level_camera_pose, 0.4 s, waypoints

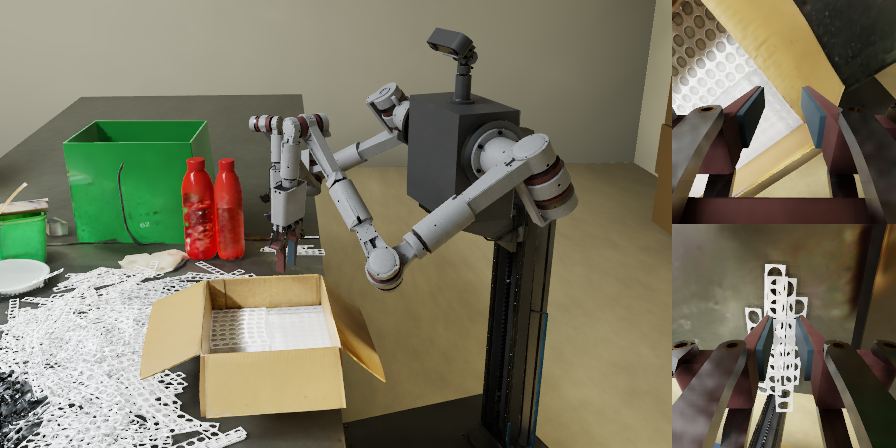R -165 793 2088, 0 98 -19, -1 19 98, 20. L -112 677 1598, -6 100 7, 52 -3 86, 34. Camera 839, 0 34 94, 100 0 0
R459698772500598481499519598020 L472669649494600507552497586034

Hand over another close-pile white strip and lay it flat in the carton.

R459698772500598481499519598018 L470662658496599486583512555035
